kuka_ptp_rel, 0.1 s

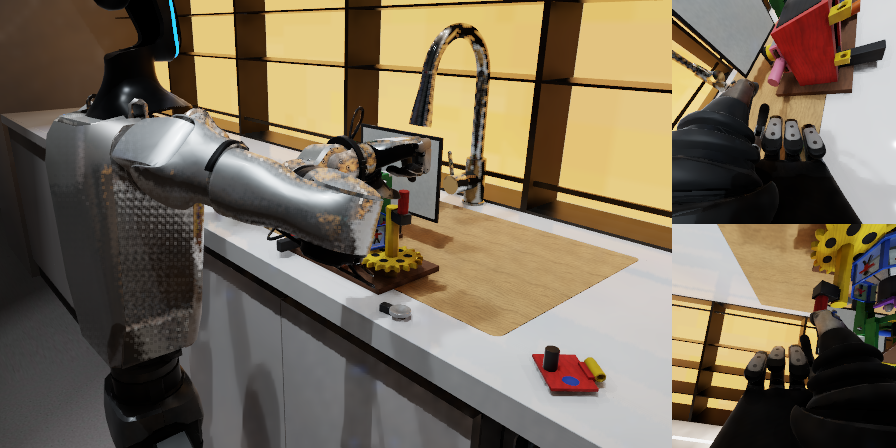R joints -43 -72 54 -50 -35 70 14, 339 -140 168, 59 14 -79, -80 -1 -60, 25, tips -6 -75 142, -5 -116 143, 3 -82 91, 19 -84 92, 32 -91 85. L joints -44 55 -5 29 -69 72 -1, 388 207 82, 59 -81 3, 34 21 -92, 23, tips -3 83 137, -2 122 139, 6 89 85, 19 95 85, 32 100 78. Camera -221 -670 378, 60 73 -33, 77 -64 0

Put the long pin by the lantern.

R: PTP_REL {A1 2.38, A2 -0.09, A3 -2.55, A4 0.23, A5 1.74, A6 -0.72, A7 -1.89}
R: GRIP(27.7)
L: PTP_REL {A1 -0.75, A2 0.99, A3 -3.03, A4 0.24, A5 2.70, A6 -2.13, A7 -4.48}
L: GRIP(27.6)
